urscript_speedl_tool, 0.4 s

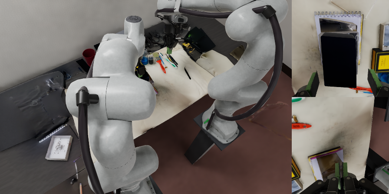R 140 818 817, 2 90 -44, 46 -40 -79, 6. L -61 840 683, -3 100 -2, -53 0 85, 88. Camera 1056, 0 85 52, 100 0 0

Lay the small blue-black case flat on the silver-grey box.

speedl(in_tool([0.000, 0.000, 0.000, 0.00, 0.00, 0.00]), a=5) # right
rq_move(237) # right
speedl(in_tool([-0.001, 0.000, -0.060, 0.00, 0.01, 0.00]), a=5) # left
rq_move(0) # left
